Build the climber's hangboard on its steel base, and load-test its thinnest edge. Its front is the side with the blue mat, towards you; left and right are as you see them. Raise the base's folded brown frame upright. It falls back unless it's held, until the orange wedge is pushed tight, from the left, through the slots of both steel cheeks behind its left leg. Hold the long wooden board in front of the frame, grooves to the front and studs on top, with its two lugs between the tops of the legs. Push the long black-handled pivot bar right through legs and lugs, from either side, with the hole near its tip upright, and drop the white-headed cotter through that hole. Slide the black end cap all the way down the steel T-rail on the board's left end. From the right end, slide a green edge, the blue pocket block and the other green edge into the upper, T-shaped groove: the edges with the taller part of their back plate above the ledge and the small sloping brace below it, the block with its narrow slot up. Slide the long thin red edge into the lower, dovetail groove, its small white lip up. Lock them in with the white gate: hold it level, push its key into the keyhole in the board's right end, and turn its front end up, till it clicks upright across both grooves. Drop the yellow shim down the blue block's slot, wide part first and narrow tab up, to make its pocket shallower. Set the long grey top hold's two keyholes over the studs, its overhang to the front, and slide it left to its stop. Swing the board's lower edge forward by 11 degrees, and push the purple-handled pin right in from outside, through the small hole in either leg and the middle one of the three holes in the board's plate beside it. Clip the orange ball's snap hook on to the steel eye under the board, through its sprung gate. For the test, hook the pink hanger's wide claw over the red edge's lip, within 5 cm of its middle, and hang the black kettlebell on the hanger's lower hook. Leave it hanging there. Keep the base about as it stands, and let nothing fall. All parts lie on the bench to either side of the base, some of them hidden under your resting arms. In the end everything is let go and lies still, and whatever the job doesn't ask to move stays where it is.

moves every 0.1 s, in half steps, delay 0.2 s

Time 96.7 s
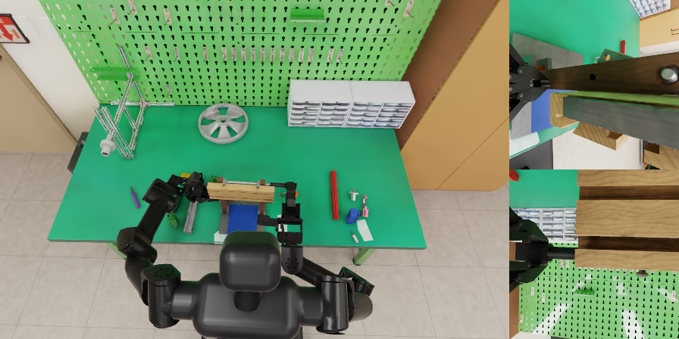C558 R532789415503499600498400499026e585798305 L454829416586551496495500400000e394777336

R493500500 L522498498
R494500501 L527498495
R494500501 L532498495
R493500500 L536498494
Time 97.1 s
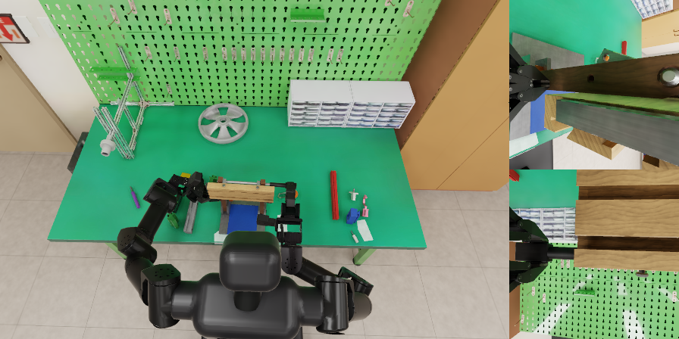C558 R532789415504499600498400499026e585798305 L454829416585552497497499400000e394777336

R493500500 L534498493500504496500
R493500500 L537498491500504496500
R493500500 L539496490500504496500
R493500500 L537496491500506496500
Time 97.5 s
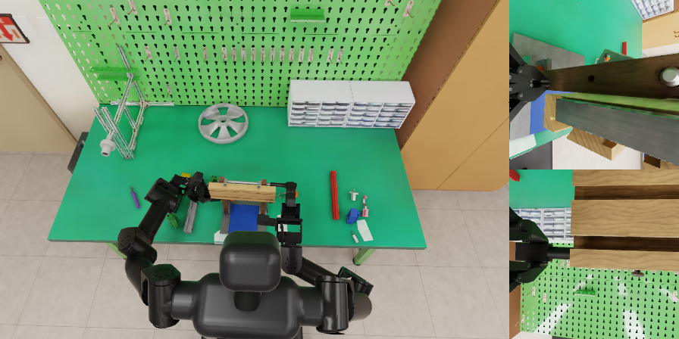C558 R532789415504499600498400499026e585798305 L456829416585552497497499400000e394777336

R493500500 L532496492501506494500
R493500500 L528496492501504494500
R496500500 L525496491
R496500500 L525496491
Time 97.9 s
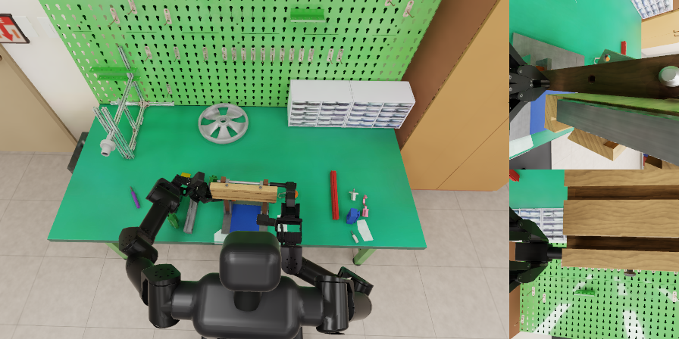C558 R532789415504499600498400499026e585798305 L457829416585552497497500400000e395778336

R496500500 L524496493
R496500500 L522496494
R496500500 L522496494
R496500500 L522496494
R496500500 L522496494
R496500500 L522496494
R496500500 L522496494
R496500500 L522496494
R496500500 L522496494
R496500500 L522496494
R496500500 L528496492
R496500500 L534496491
R496500500 L539496490
R496500500 L541496491501506497500
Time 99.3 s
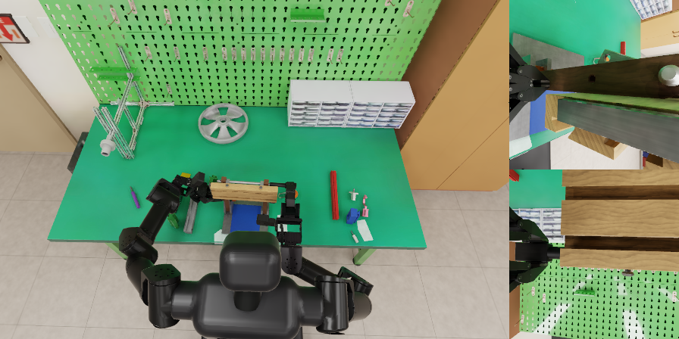C558 R531789415504499600498400499026e585798305 L458829416586552497497500400000e395778336

R496500500 L535496492501506497500
R494500499 L532496492500506496500
R493500500 L531496490500504496500
R493500500 L531496490500504496500
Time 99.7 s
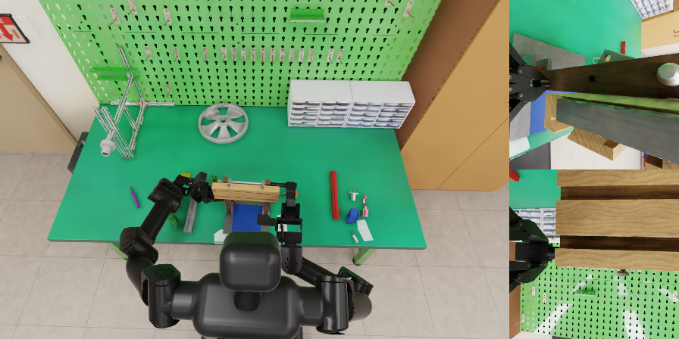C558 R532789415504499600498400499026e585798305 L459829416585552497497500400000e395778336

R493500500 L530496491500504496500
R490500499 L529494489500506496500
R490500499 L529494489500506496500
R491500501 L530496491501506494500
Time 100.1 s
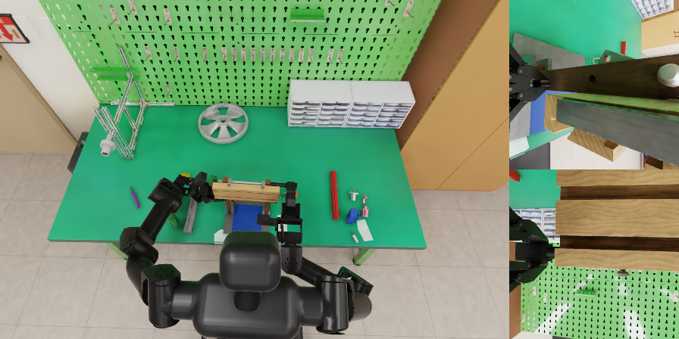C558 R532789415504499600498400499026e585798305 L460829416585552497497499400000e395778336

R490500499 L530496491501506494500
R490500499 L529496489500504496500
R491500501 L529494489
R490500499 L529494489500504496500
R490500499 L529494489500506496500
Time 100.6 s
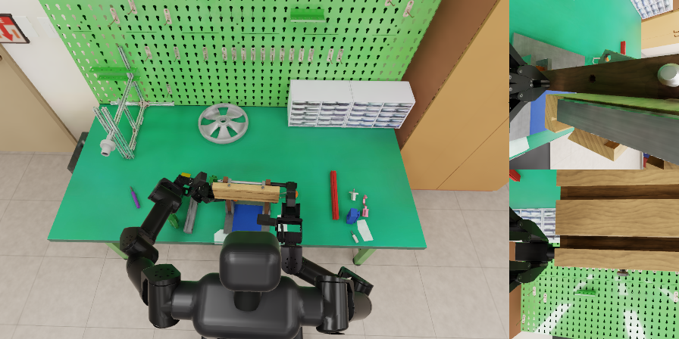C558 R532789415504498600498400499026e585798305 L460829416585552497497499400000e396778336

R490500499 L529494489500506496500
R497500499 L517496494501506494500
R503500498 L507498496501506494500
R503500498500498500516 L492496498
R502500499500498500516 L474494500
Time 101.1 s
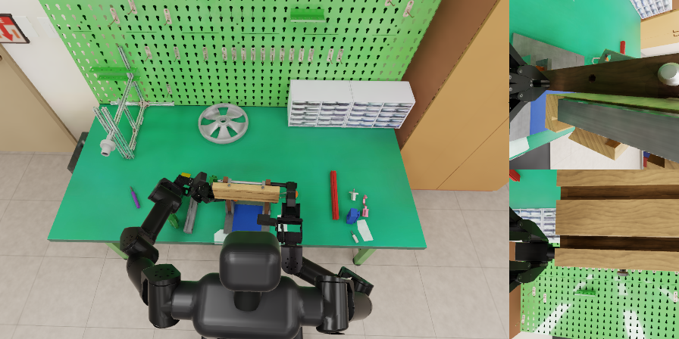C558 R532789415504499600498400499026e585798305 L460829416586551497496500400000e396778337

R503500470500500500513 L455490504
R504492441 L443488507
R502496426 L462490507
R502496426 L485494507
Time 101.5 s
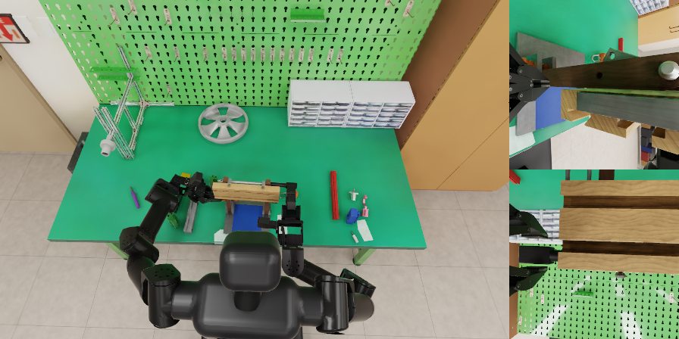C558 R532790411502500600497400500040e587798302 L455829416586550494494500400000e396778337

R527512448498494489500 L499496503
R552528470495486477500
R553516486500490477500
R552510489500490477500e565442476
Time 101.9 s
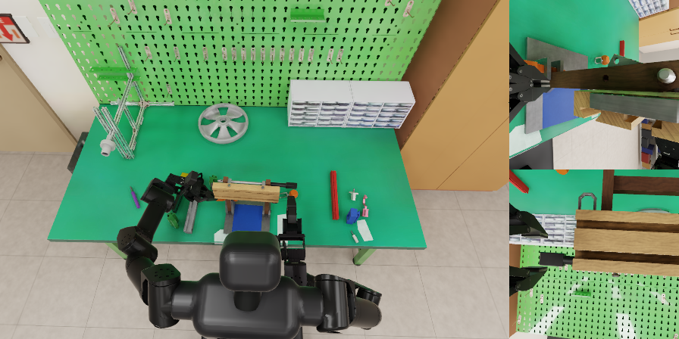C558 R533794399498502600493400502041e593795294 L451828416586550495494500400000e395777337

R557520486498486473500e571426475
R552512489501492478500
R550512490500490477500
R554518488498486473500
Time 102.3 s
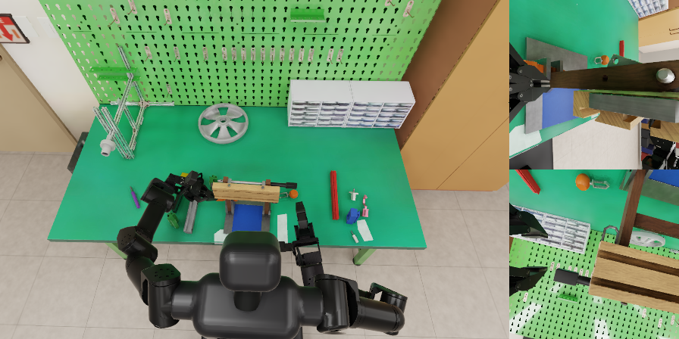C558 R543800396489507599476403504041e608781290 L451828416586550495494500400000e395777337

R550510493500490477500
R546512491501490478500
R554520488498486473500
R547514492498490478500
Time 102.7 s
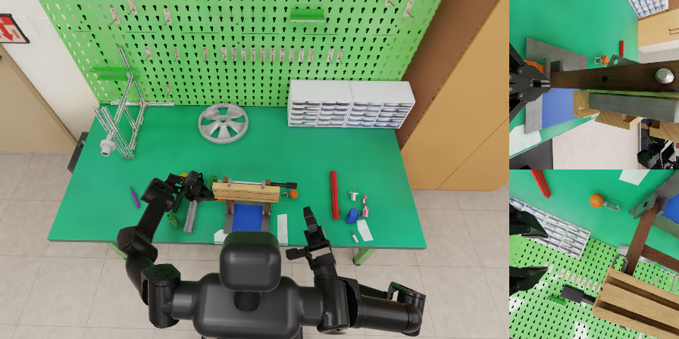C558 R551805393482512598461408505041e617768288 L451828416586550495494500400000e395777337

R547510492500488477500
R552520489499484472500
R548514494500488477500
R544514492498488478500
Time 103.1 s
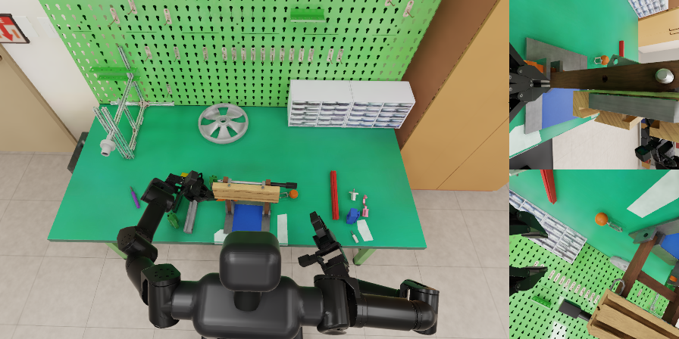C558 R560811390476520595446416504041e622755289 L451828416586550495494500400000e395777337

R549520488498484473500
R544516494501488478500
R542516493500488477500
R547522488498484473500
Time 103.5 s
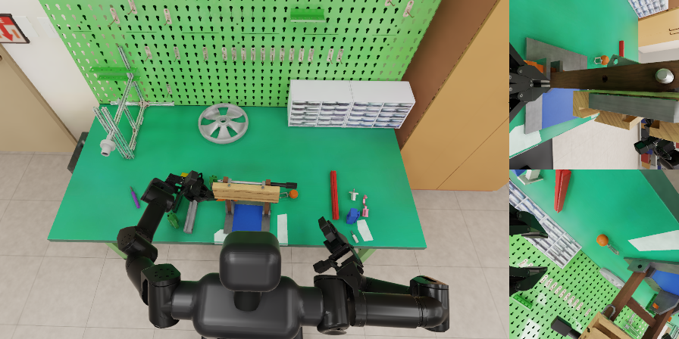C558 R571818387471528591431427501041e625743289 L451828416586550495494500400000e395777337

R542514493499488479500
R544514494498488478500
R548522490498482473500
R542514495499486479500
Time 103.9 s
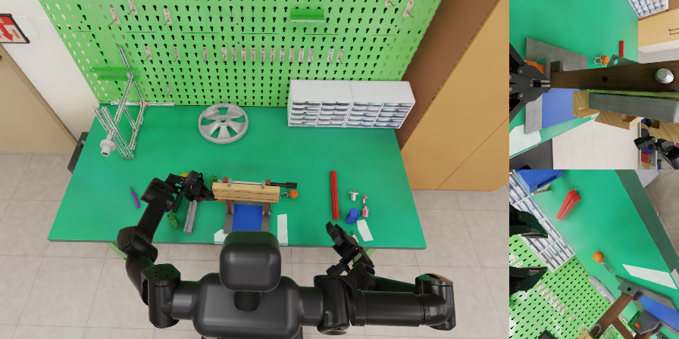C558 R579823384468536588422437497041e625738290 L451828416586550495494500400000e395777337

R541516494499488479500
R546522491498484473500
R539516495498488478500
R540516496499486479500
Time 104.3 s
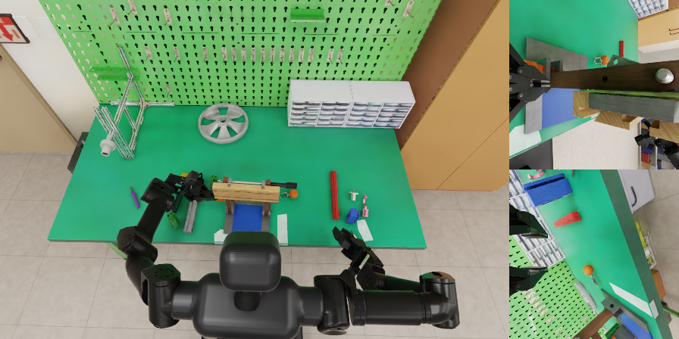C558 R588829381466545583414451491041e625734290 L451828416586550495494500400000e395777337

R547522492498482473500
R542516495499488479500
R540514496499488479500
R545524493498482473500
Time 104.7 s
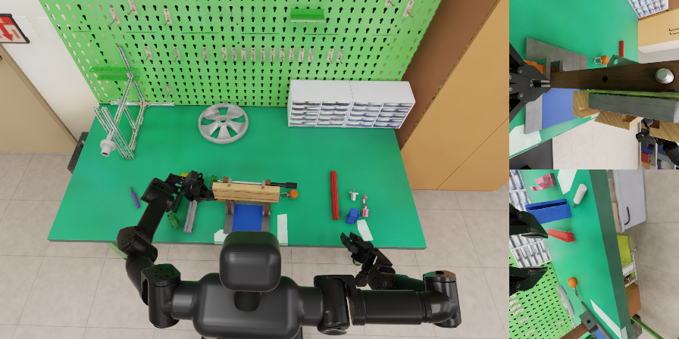C558 R597835378467554578408465484041e625732291 L451828416586550495494500400000e395777337

R538516498499486479500
R537514499500488481500
R535518495499486479500
R537518496497488480500
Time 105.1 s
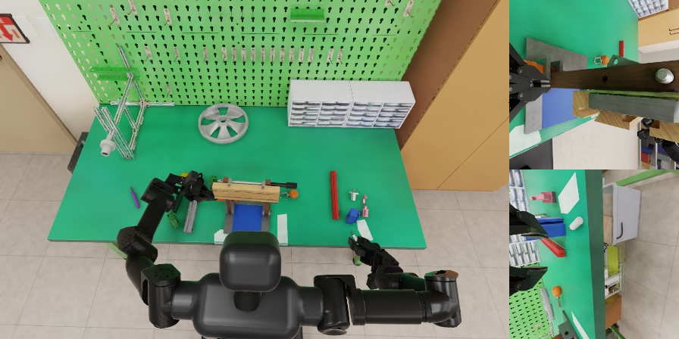C558 R606841375469561573405479477041e625732291 L451828416586550495494500400000e395777337

R518506503500492488500
R513502506502492492500
R512504504501492490500
R515506502501492490500
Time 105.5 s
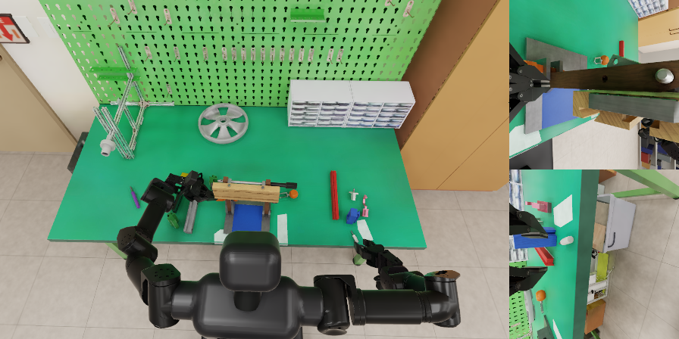C558 R612845373472567569405490471041e625733291 L451828416586550495494500400000e395777337

R510502505500494493500
R508502505501494494500
R504498507502494496500
R506500506501494494500
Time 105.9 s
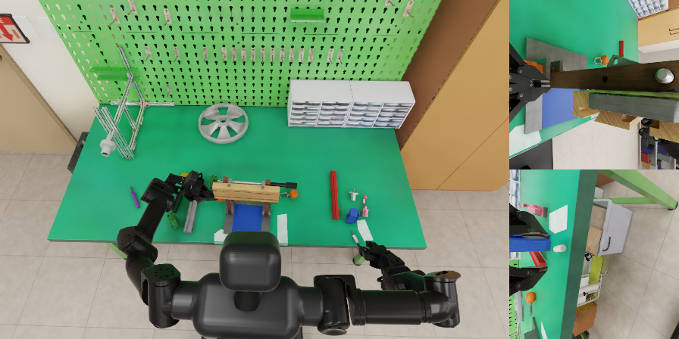C558 R616847372474570567405495468041e625733291 L451828416586550495494500400000e395777337

R504500507501494494500
R502498508502494496500
R498496508
R495494508
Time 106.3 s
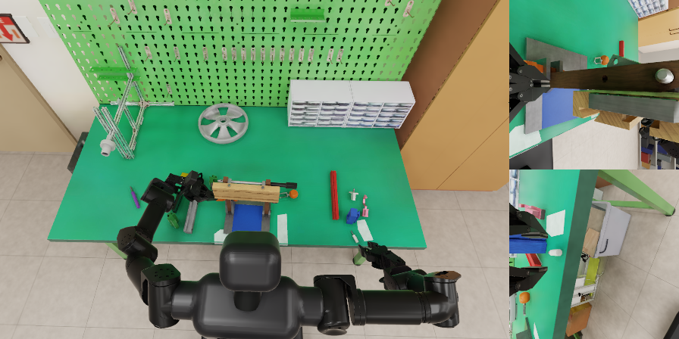C558 R618849371475571565406499465041e625734291 L451828416586550495494500400000e395777337

R492492510
R492492510
R492492510
R492492510
R494494506
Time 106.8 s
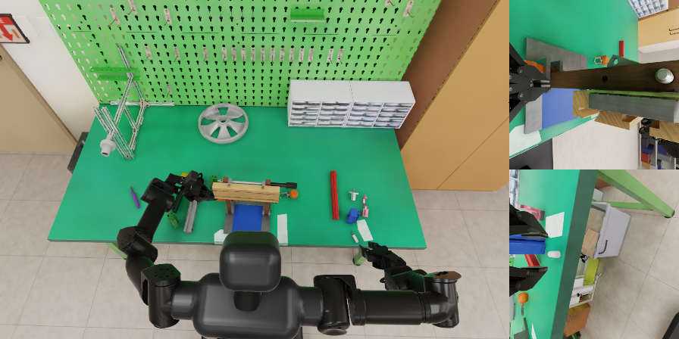C558 R619849371475572565406499465041e625734291 L451828416586550495494500400000e395777337

R496496505
R498496504
R498498504
hold
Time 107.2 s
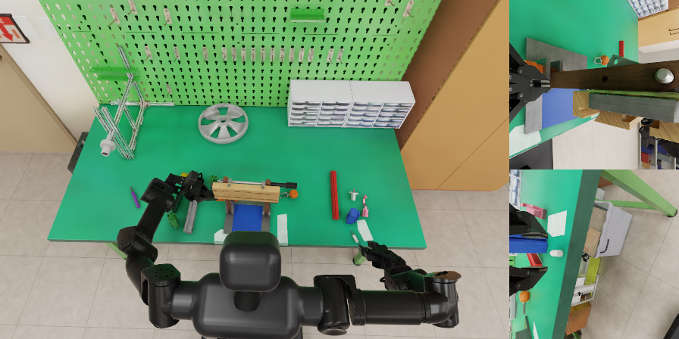C558 R618848372474571566407499464041e625735291 L451828416586550495494500400000e395777337

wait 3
R492516521497502499500
R483534541495504496500
R479532550
R483526545500504500500
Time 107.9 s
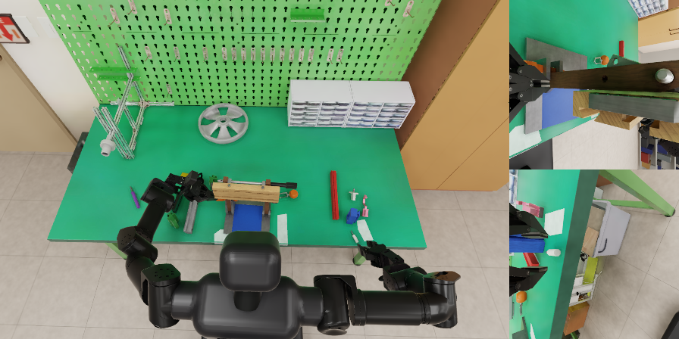C558 R617851374475573564407500464041e625737291 L451828416586550495494500400000e395777337

R490524534
R491522531
R497512518503500501465
R498502508501500502465
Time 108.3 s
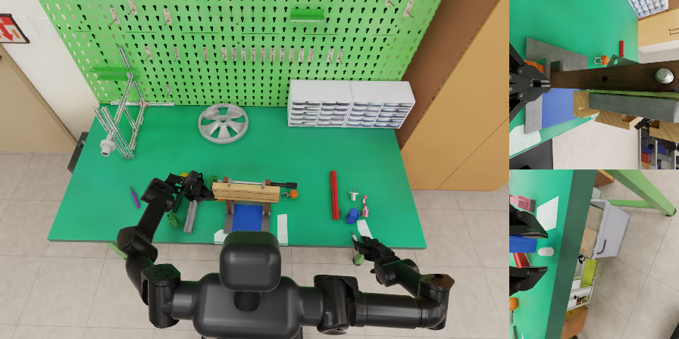C558 R614857381477574564406500466041e624746291 L451828416586550495494500400000e395777337

R502500503500500500475
R501500502500500500493
R500500500500500500494
R500500500500500500494
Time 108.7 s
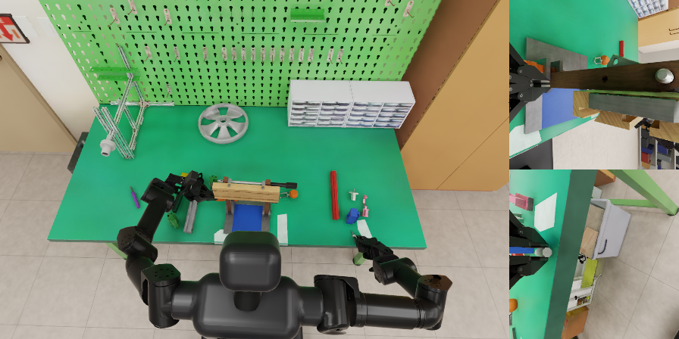C558 R614858383476573564406500466012e624749291 L451828416586550495494500400000e395777337

R500500500500500500494
R502480499
R501462497
R506442491
R507432484
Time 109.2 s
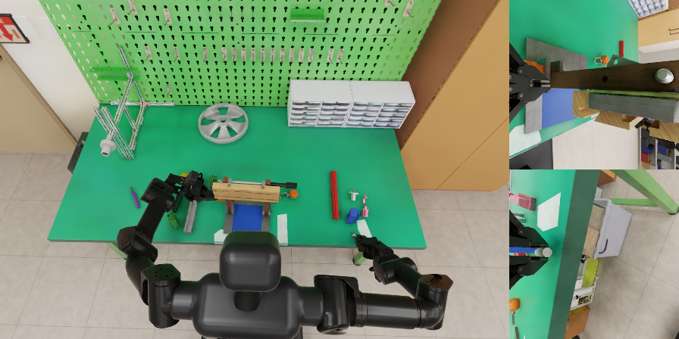C558 R613855383476573564406499466012e624747291 L451828416586550495494500400000e395777337

R508458486
R504490491
R499506491
R500504496
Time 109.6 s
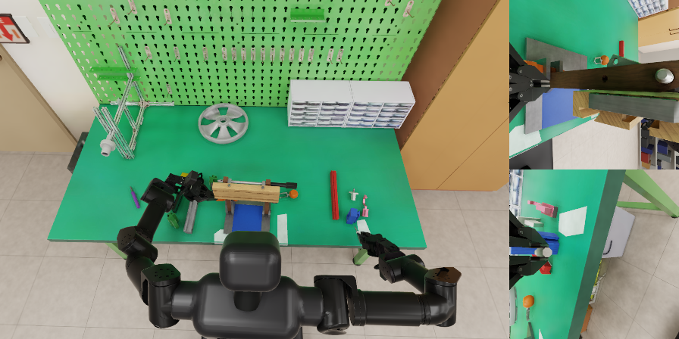C558 R614845382476573564406500465012e625735292 L451828416586550495494500400000e395777337

R501504497
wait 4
R467478488491510508490
R433456478481522514490
R413440476477522516490
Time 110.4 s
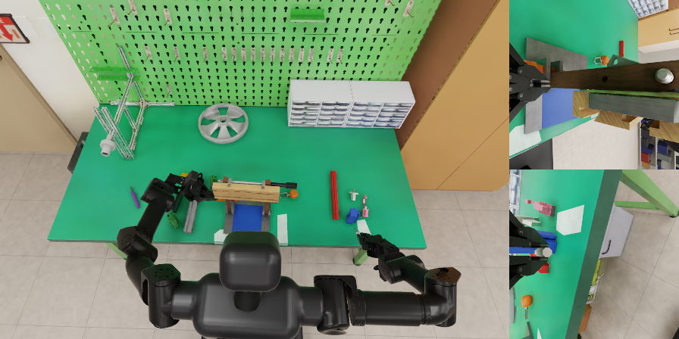C558 R613845381477574564405498467012e625734292 L451828416586550495494500400000e395777337

R412436479478520518490
R413436481480520517490
R416438481480520517490
R414438482480520517490
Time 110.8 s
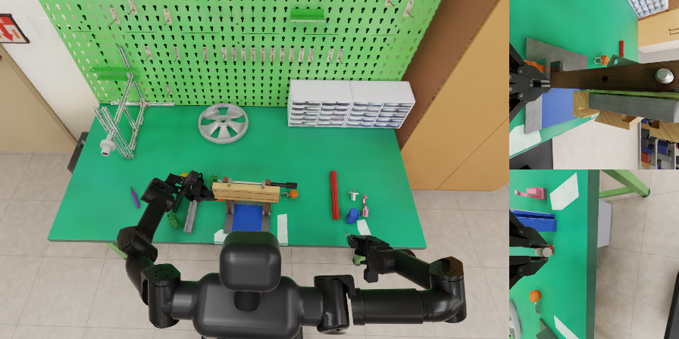C558 R598836375478581554402482487012e624721293 L451828416586550495494500400000e395777337

R414436482480520517490
R412436483480520517490
R414438482480522517490
R414438482480522517490
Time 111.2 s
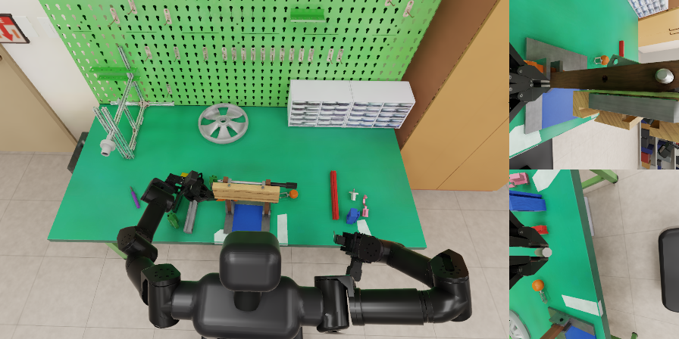C558 R581825370475586544405469508012e622713292 L451828416586550495494500400000e395777337

R416438481480520517490
R415438484480520517490
R415438484480522517490
R411440493481522519490
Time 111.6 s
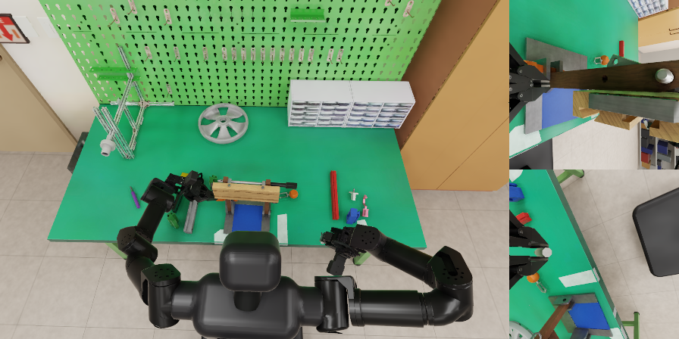C558 R564814364471590533413461531012e621710291 L451828416586550495494500400000e395777337

R411442501483520518490
R417448511484518517490
R423456517487516517490
R432464519489514516490
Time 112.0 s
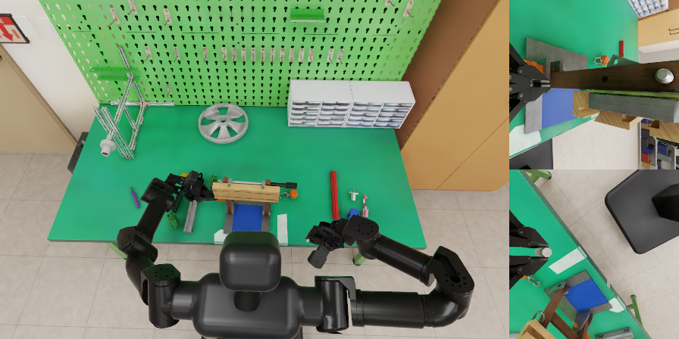C558 R548803363466591524425459551012e623718292 L451828416586550495494500400000e395777337

R433466525489514516490
R429462534488516519490
R419456540488516522490
R450468529496508512490
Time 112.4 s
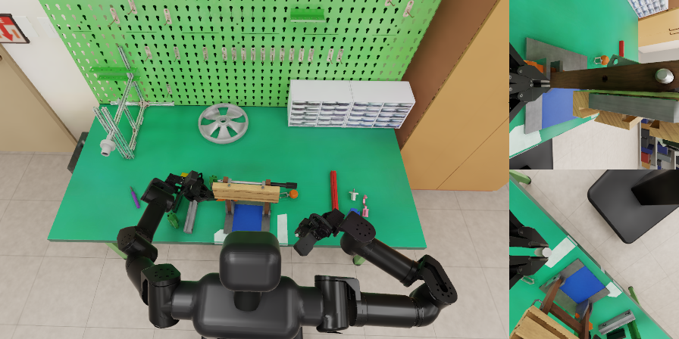C558 R537797366462591518434460564012e623748298 L451828416586550495494500400000e395777337

R453470531497506511490
R453472538490512511490
R439466547488514512490
R457474533495508508490
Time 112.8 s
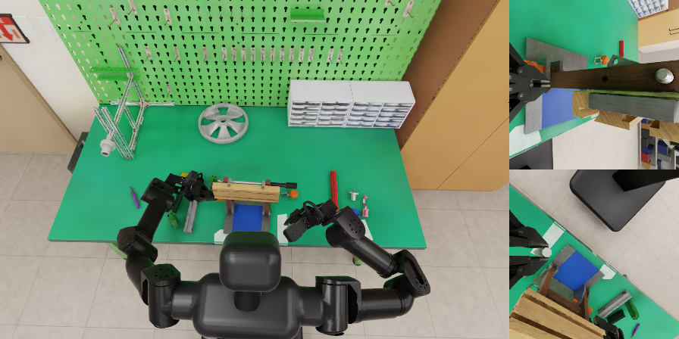C558 R526792372456589514444460573012e614767309 L451828416586550495494500400000e395777337

R456474532494508509490
R451472539489514509490e464494564
R438466545488514512490e458488573
R462472533495508508490
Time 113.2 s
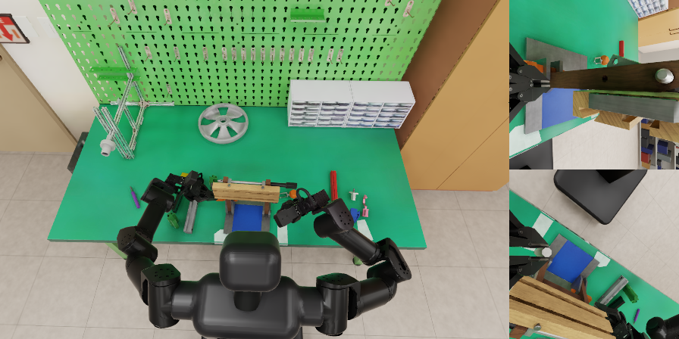C558 R517788378451587511453463580012e605772321 L451828416586550495494500400000e395777337

R461474531494508509490
R452474537489512509490
R440468544487514510490e452480563
R459476530493508507490e476474541
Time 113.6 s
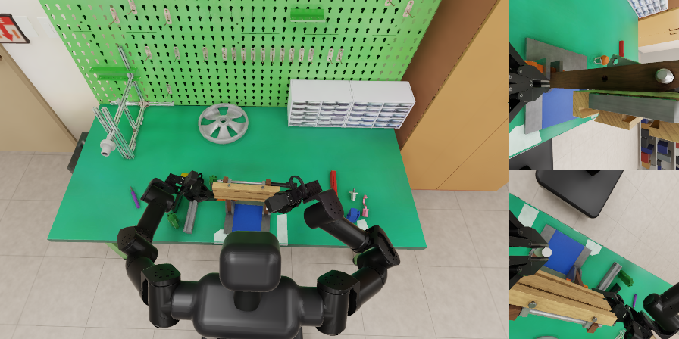C558 R508784385447584509462467586012e598771332 L451828416586550495494500400000e395777337

R463474532495510508490
R453474538490514511490
R440468544488514512490
R459476530493508507490
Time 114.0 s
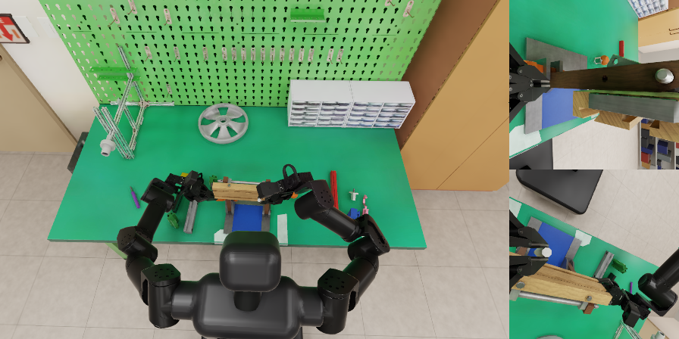C558 R500779392442581507472472592012e590769341 L451828416586550495494500400000e395777337

R459476530493508507490e468478532
R453474538489514509490e456476536
R446466545487516510490
R460476527493508507490
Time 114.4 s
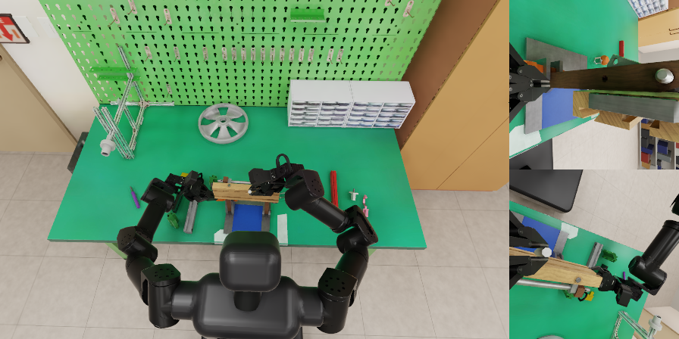C558 R491775399438578506481478596012e581766348 L451828416586550495494500400000e395777337

R459476530493508507490
R453474538489514509490
R442466543487516513490
R461474529492510510490
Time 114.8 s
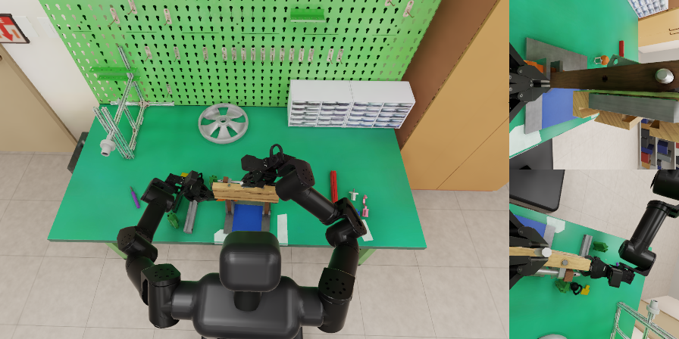C558 R482771405434575505490485598012e571764353 L451828416586550495494500400000e395777337

R459478530494510509490
R449478539489514509490
R441476538487512510490e446466519
R460480527493508507490e469468514
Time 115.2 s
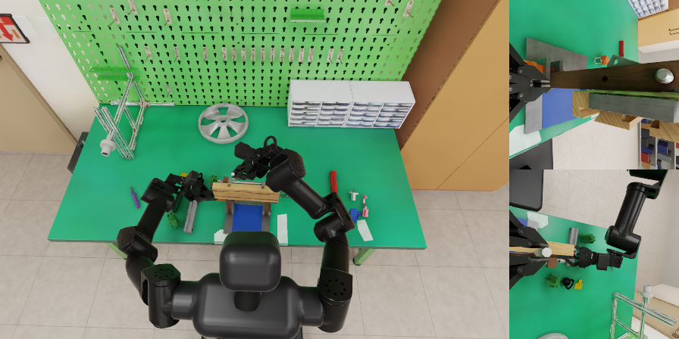C558 R473767412430571505500492600012e561761357 L451828416586550495494500400000e395777337

R478504518498506504490
R480522510
R482530504
R486526504
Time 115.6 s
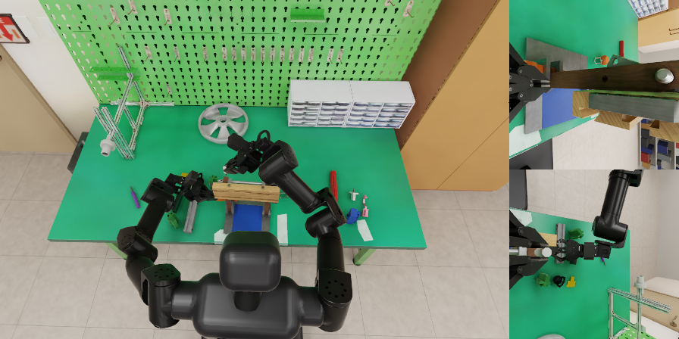C558 R465766417427568506505497600012e554758359 L451828416586550495494500400000e395777337

R488520503e504496502
R490516504e507490503
R498512508501502497490
R496510505
